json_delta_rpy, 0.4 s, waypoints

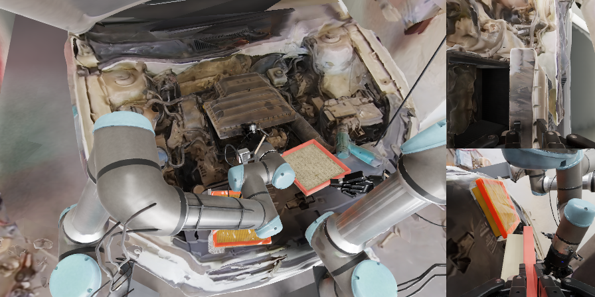R 330 -380 146, 13 98 -17, 16 15 98, 13. L 550 -70 161, 87 33 -36, 34 12 93, 23. Camera -86 24 983, 55 -1 -84, 1 -100 2

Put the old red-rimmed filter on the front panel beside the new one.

{"right": {"position": {"x": -7.6, "y": -3.9, "z": -19.4}, "rotation": {"roll": 0.4, "pitch": 0.0, "yaw": 0.0}, "grip": 0.32}, "left": {"position": {"x": -13.8, "y": -5.4, "z": -67.5}, "rotation": {"roll": 3.9, "pitch": -11.5, "yaw": -0.9}, "grip": 0.42}}
